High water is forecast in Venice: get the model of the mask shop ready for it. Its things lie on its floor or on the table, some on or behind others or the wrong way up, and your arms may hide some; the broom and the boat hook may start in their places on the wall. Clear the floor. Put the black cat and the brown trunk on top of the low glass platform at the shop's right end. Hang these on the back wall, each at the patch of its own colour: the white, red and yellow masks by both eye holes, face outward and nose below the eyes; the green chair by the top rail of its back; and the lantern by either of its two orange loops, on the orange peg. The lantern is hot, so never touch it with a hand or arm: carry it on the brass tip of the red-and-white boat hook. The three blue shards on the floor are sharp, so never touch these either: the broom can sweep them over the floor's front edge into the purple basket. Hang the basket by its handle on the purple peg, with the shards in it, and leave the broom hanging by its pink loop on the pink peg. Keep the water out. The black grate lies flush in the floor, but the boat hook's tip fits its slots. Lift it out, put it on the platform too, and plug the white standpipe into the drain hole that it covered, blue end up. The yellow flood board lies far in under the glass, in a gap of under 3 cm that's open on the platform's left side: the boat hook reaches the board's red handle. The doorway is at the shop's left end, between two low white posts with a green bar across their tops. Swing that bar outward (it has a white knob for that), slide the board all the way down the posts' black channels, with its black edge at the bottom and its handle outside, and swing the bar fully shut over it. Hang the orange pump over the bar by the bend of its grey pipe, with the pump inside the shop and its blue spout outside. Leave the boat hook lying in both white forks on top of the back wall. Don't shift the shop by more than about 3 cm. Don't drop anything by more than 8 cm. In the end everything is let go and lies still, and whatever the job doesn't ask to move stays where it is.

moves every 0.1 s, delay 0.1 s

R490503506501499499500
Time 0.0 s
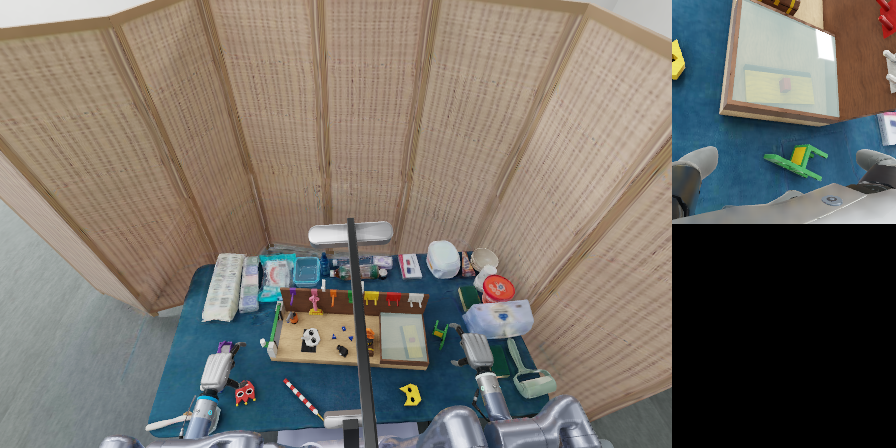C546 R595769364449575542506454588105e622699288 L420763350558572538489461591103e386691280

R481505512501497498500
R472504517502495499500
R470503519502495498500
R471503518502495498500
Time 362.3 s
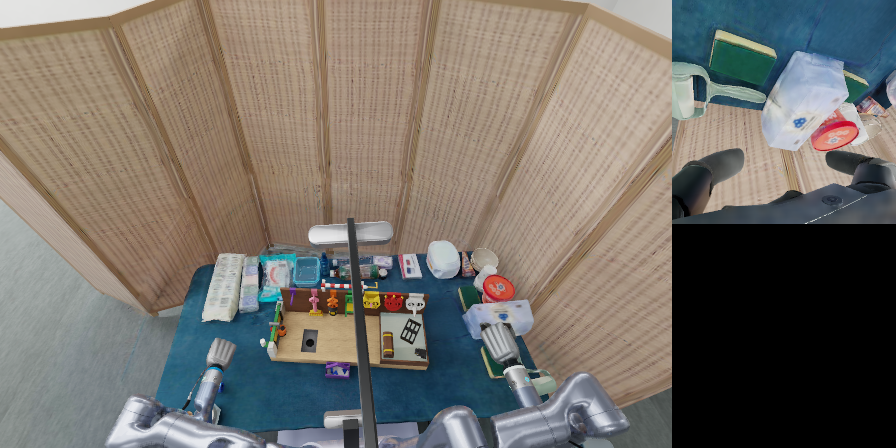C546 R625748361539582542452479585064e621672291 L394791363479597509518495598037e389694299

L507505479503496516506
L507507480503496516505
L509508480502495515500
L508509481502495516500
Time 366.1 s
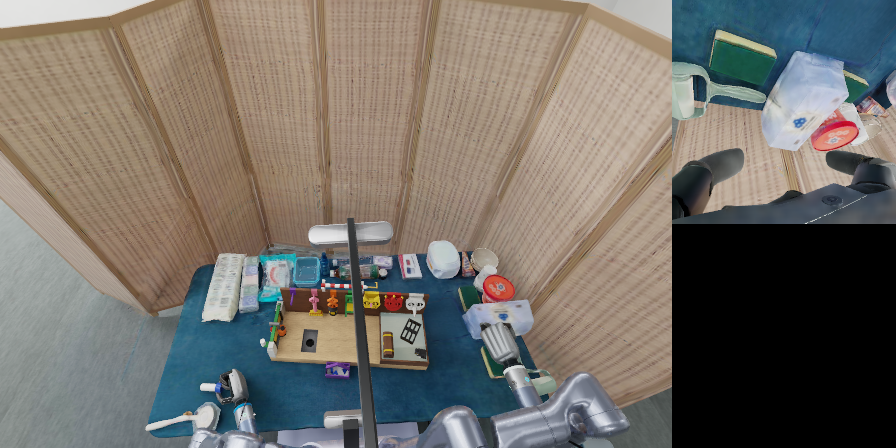C546 R625748361539582542452479585064e621672291 L389807346417556505506500600030e411738291

L500500500500500500474
L500500500500500500474
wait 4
L500493500
L500486500
L500476503501502498490
L502471504501504495490
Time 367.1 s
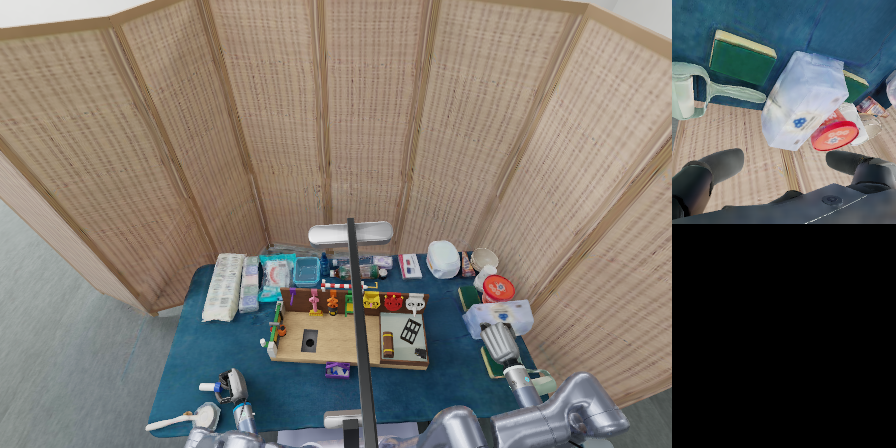C546 R625748361539582542452479585064e621672291 L389803346417556505507500600030e408735292

L505464512502508491490
L509460520502511487490
L513457527501512486490
L517458531500512485490
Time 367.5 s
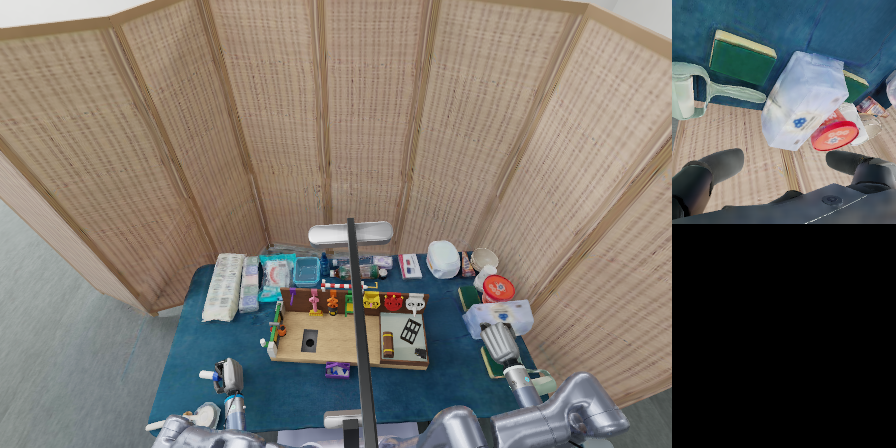C546 R625748361539582542452479585064e621672291 L392788352428567517518495598030e397720296

L521460535500511485490
L522460536499511486490
L525461536498510485490
L525462536498510486490
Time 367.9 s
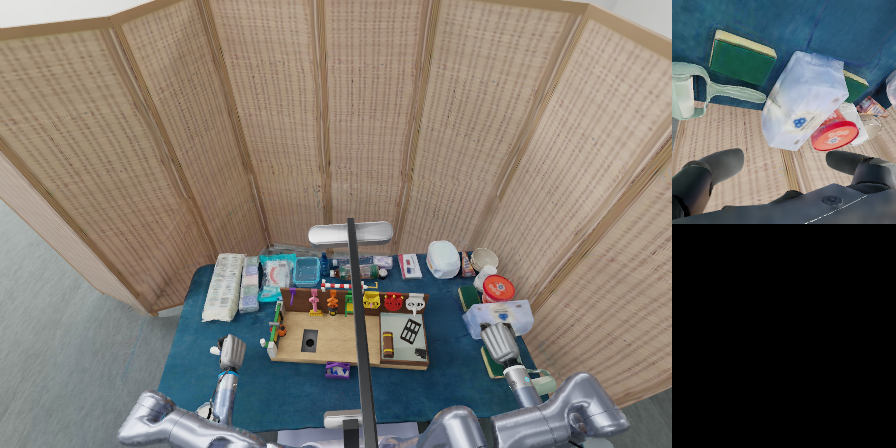C546 R625748361539582542452479585064e621672291 L400773366449582526531489594030e391695303

L529464536497509486490
L531466535496508486490
L530472528496507487490
L526479522496505489490
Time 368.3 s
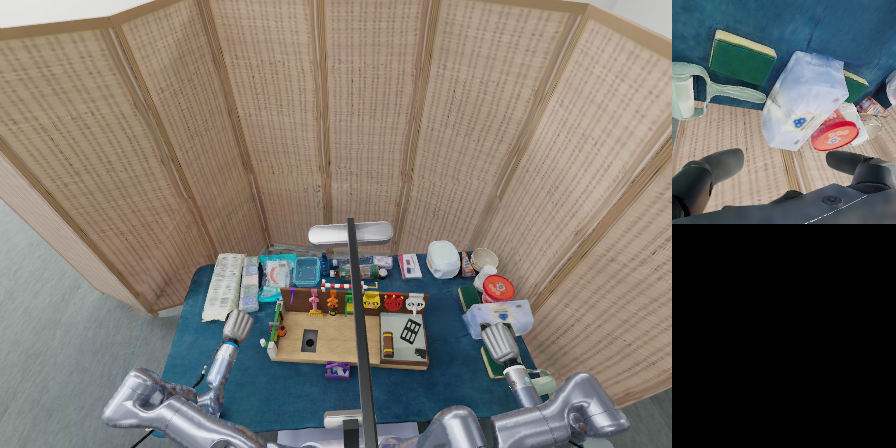C546 R625748361539582542452479585064e621672291 L412760381473593527539485591030e395673307

L523483520496503490490
L526484519496502490490
L529487517495501489490
L528490514495501490490
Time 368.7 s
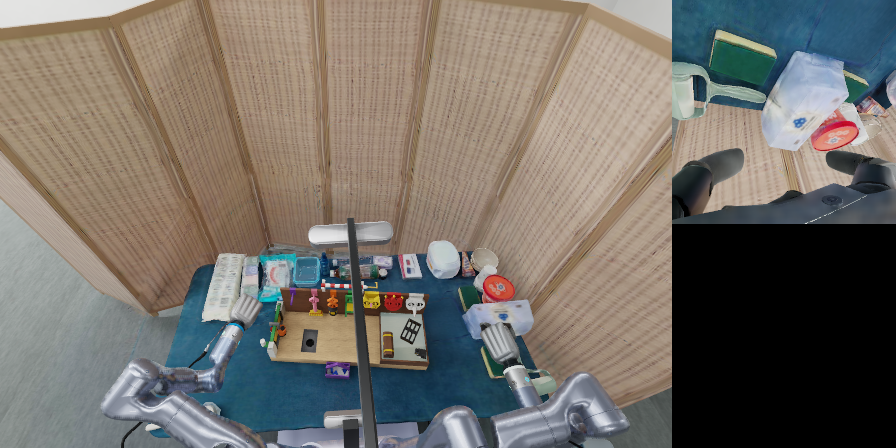C546 R625748361539582542452479585064e621672291 L423754389491597521539484590030e399665308

L529494511495500490490
L532499508494499489490
L530500506494499490490
L530505502494498490490
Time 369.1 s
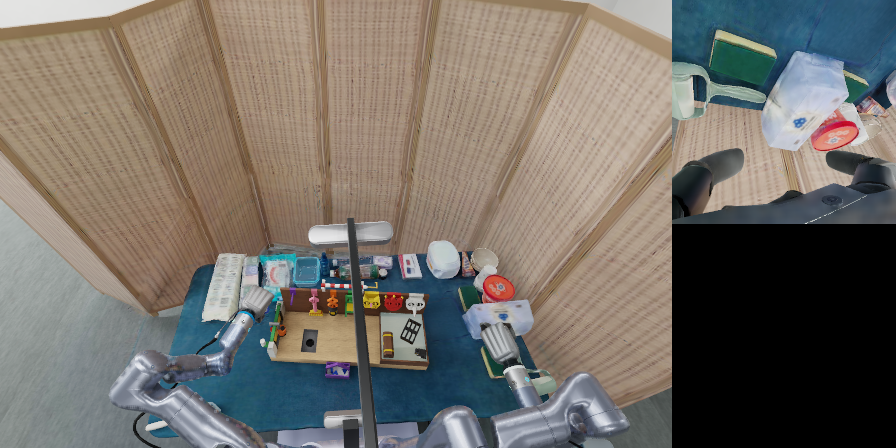C546 R625748361539582542452479585064e621672291 L435752393506599513536485592030e402663311

L532510500494497489490
L532512499494497490490
L529515497495496491490
L528518495495495491490
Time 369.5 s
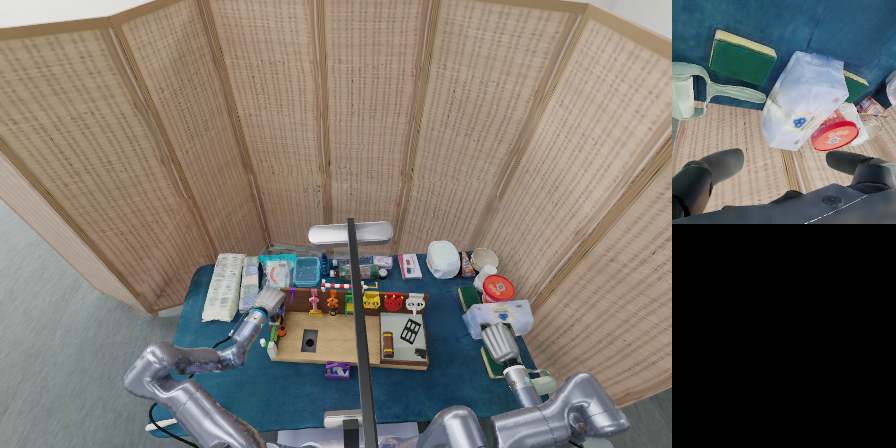C546 R625748361539582542452479585064e621672291 L446756393519598506531488594030e404665316

L530521491494496490490
L520514494496498494490
L517516494496497495490
L519521493496495493490
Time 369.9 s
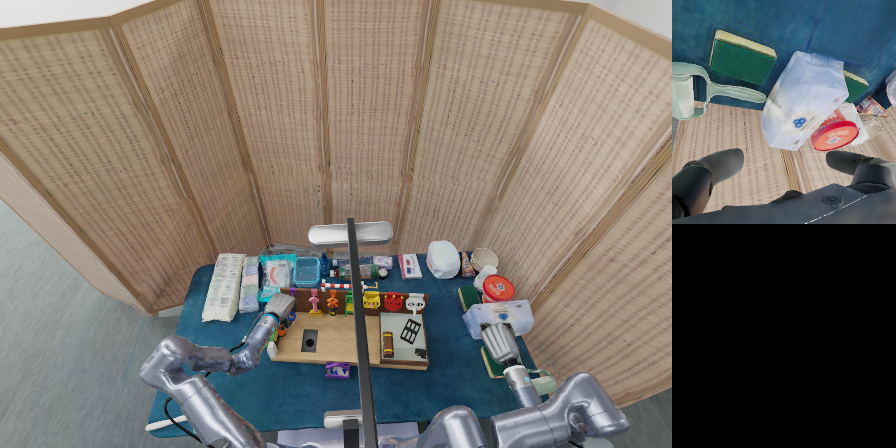C546 R625748361539582542452479585064e621672291 L457764391531595501523491597030e407673323

L523526490495495492490
L514516495497496495490
L510514496497497495490
L510515497498497495490
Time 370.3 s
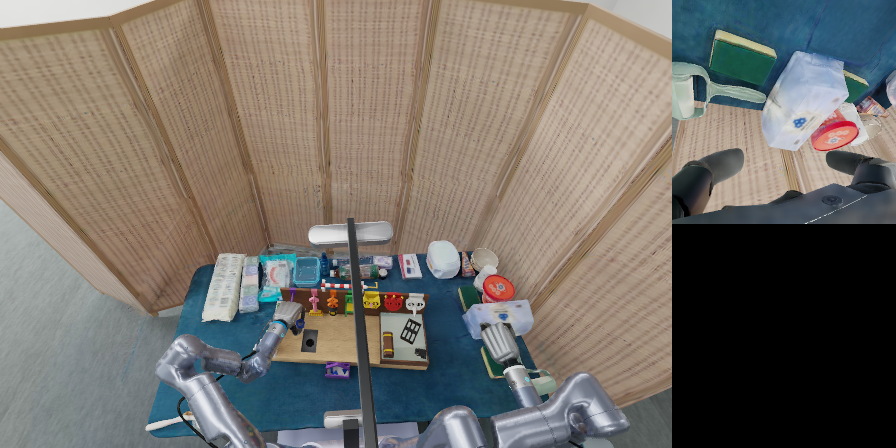C546 R625748361539582542452479585064e621672291 L464772388540592498517495598030e409681327

L509517495497497496490
L507513497498497496490
L505510498499497497490
L503506499e504504503
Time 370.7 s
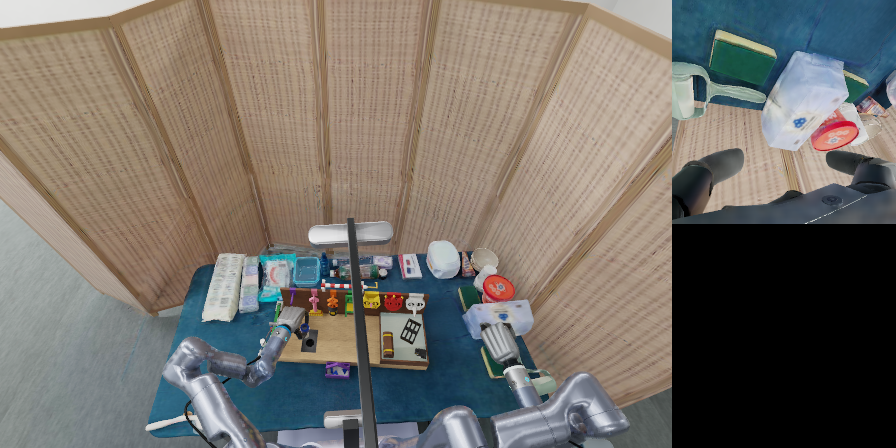C546 R625748361539582542452479585064e621672291 L468778386545589497512497599030e410687328

L502505500499499499490
L500506501499499499490
L501507500499498498490
L501507499499498498490
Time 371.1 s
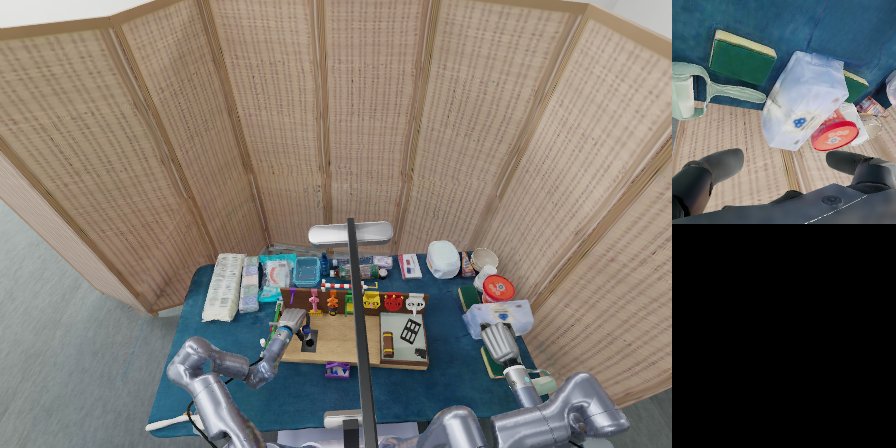C546 R625748361539582542452479585064e621672291 L469780386547588497511498599030e411689329

L501507499499499498490
L501506500499499498490
L501504500
hold
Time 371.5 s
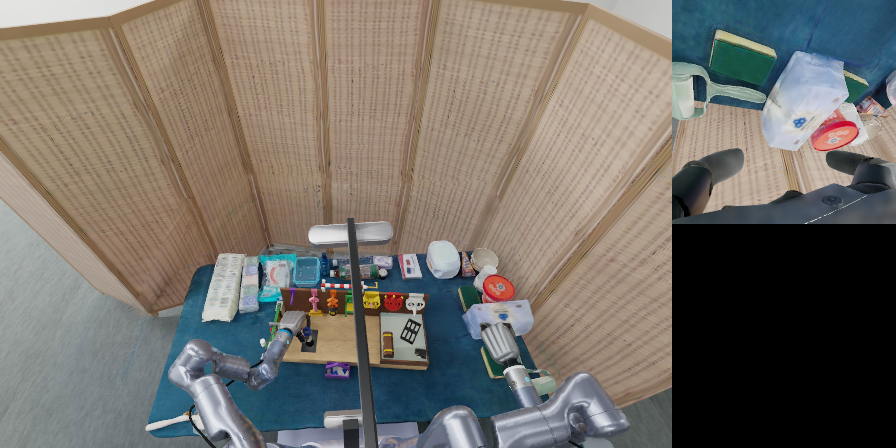C546 R625748361539582542452479585064e621672291 L469783385550587496509499600030e411692329

hold
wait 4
L501502500497499501490
L502504500495498501490
L502507501497500500490
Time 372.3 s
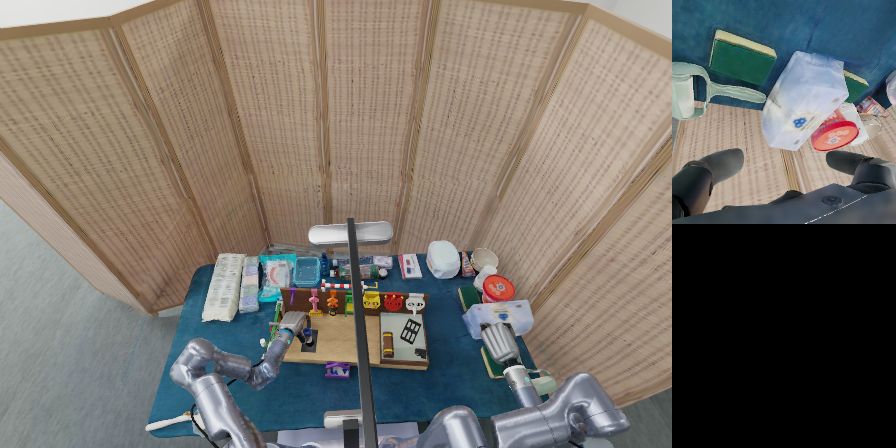C546 R625748361539582542452479585064e621672291 L470784385550587494507503600030e412692330

L500511501
L499513499
L499513499
L499508500
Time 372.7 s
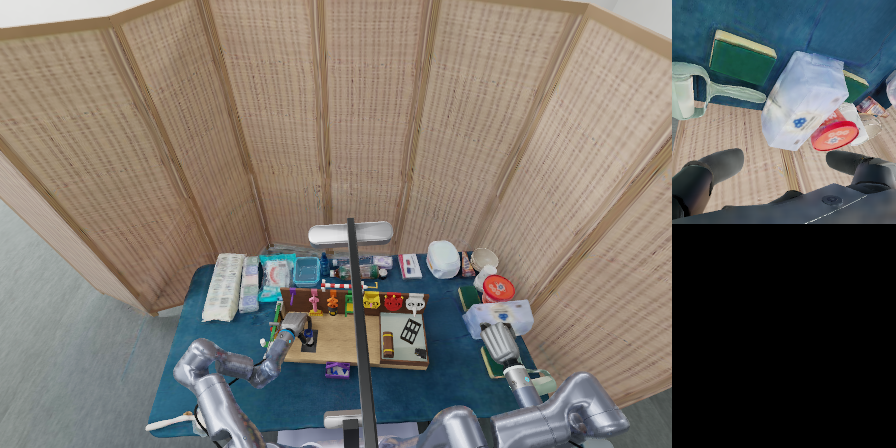C546 R625748361539582542452479585064e621672291 L470788386550586493508504600030e413694330

L499506499
L500507499
L499509499
L499508499
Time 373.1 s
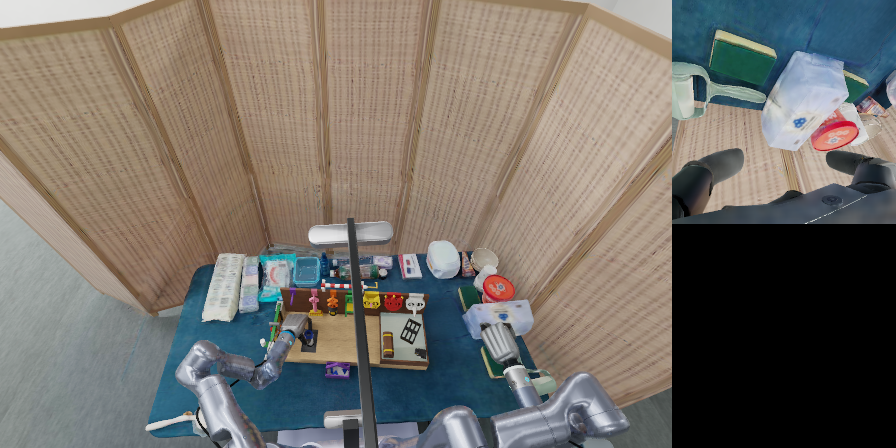C546 R625748361539582542452479585064e621672291 L470790386550586493508504600030e413697330

L499505499
L499505499
L500507499
L500505499
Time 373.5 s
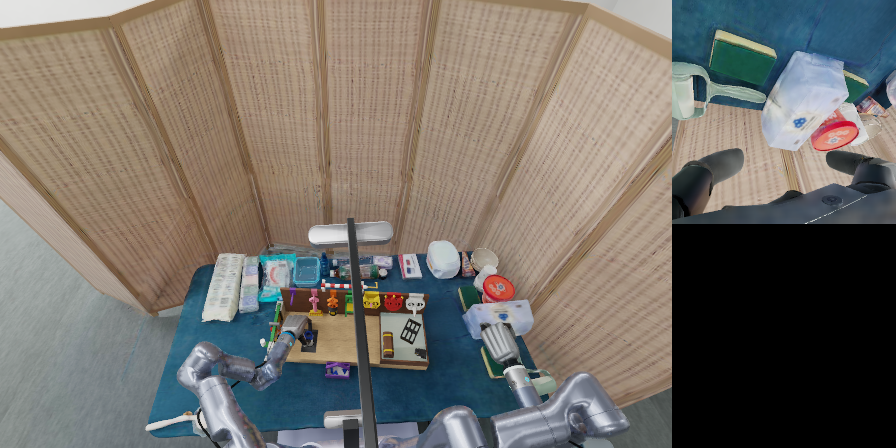C546 R625748361539582542452479585064e621672291 L470793386550586493507504600030e413699330

L499502499
L499502499
L499502499
L499502499
L499502499
L499502499
L499502499
L499502499
L499502499
L499502499
L499502499
L499502499
L499502499
L499502499500499501516
L499502499500499501516
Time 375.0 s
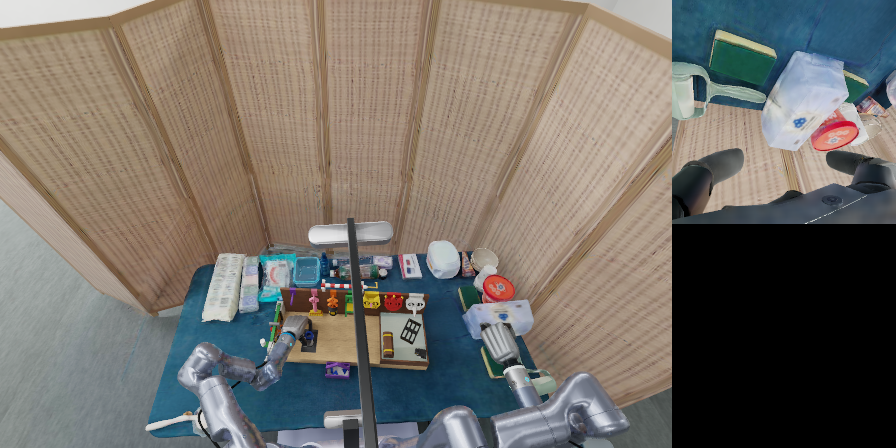C546 R625748361539582542452479585064e621672291 L470793386550586493508504600030e414699330

L499502499499500501512
L499501500499500500505
hold
hold
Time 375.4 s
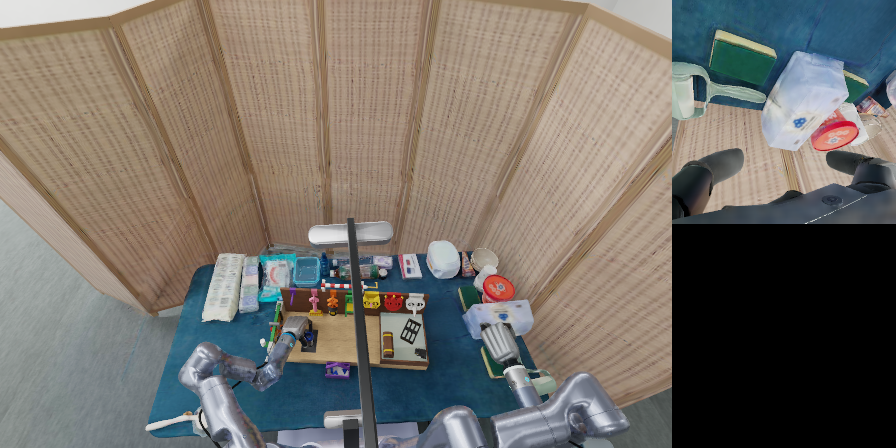C546 R625748361539582542452479585064e621672291 L470794385550586493507504600034e414699330

hold
L495491501
L489482502
L489479502502503501500
L492481501504506503500
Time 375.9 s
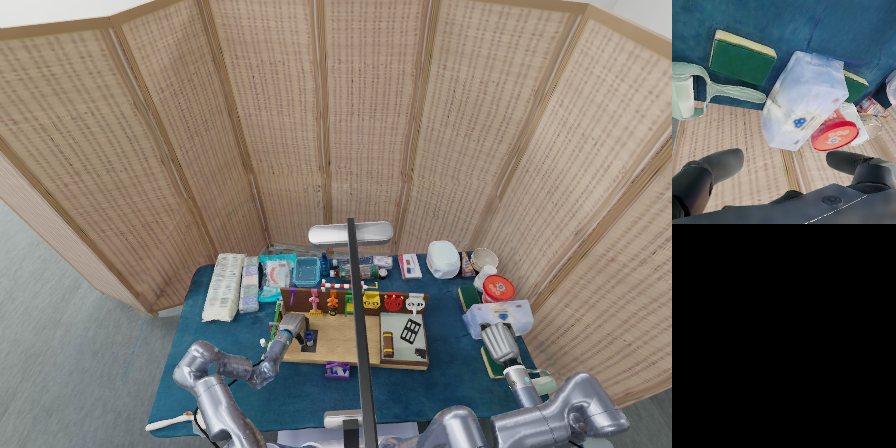C546 R625748361539582542452479585064e621672291 L467790386549587493507504600035e412696330

L494482500506510505500
L494482500508512506500
L494483499509513506500
L494485498510514507500
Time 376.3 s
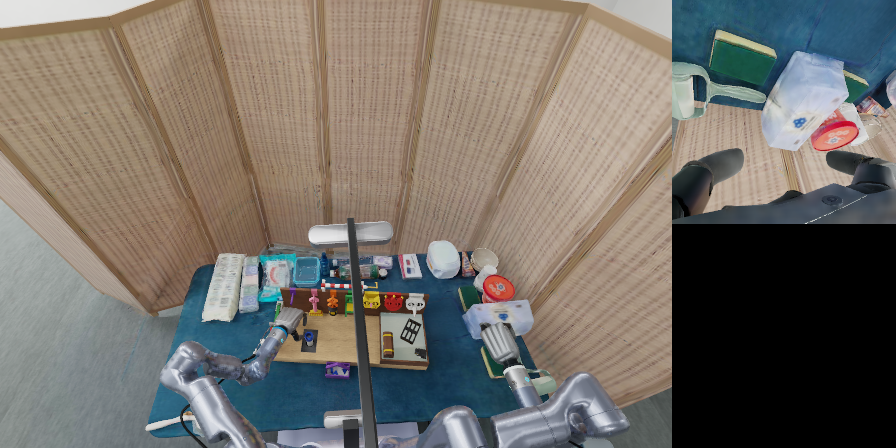C546 R625748361539582542452479585064e621672291 L464781387541591496522494597035e407689326

L495487497510514507500
L495488496510513507500
L495489495511513506505
L496490494511513506505
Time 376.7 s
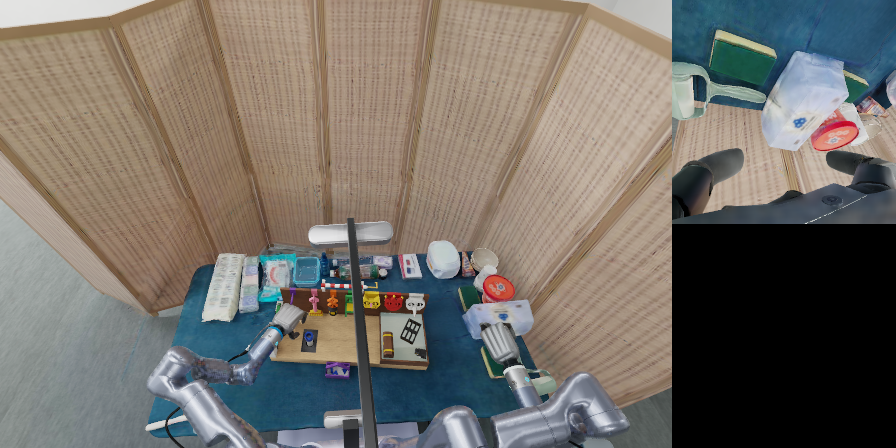C546 R625748361539582542452479585064e621672291 L463776387532595502540485590035e404687323

L495493494511513507510
L496493493512513507509
L496496491512512506514
L497497490512511506512
